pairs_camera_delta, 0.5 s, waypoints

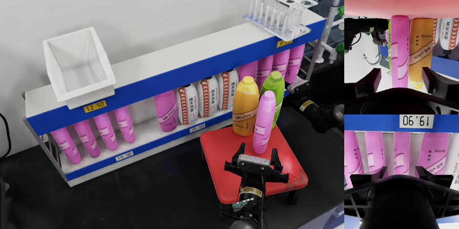R 408 -101 1085, -44 -57 69, -89 39 -24, 55. L 240 101 790, 31 -70 64, -94 -15 29, 71. Camera 905, -10 -70 -71

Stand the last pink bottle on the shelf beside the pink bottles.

R: position x=+0 y=+0 z=+0 grip=-1 | L: position x=+9 y=+7 z=+17 rotation rx=-2.0 ry=-0.7 rz=+1.0 grip=+1
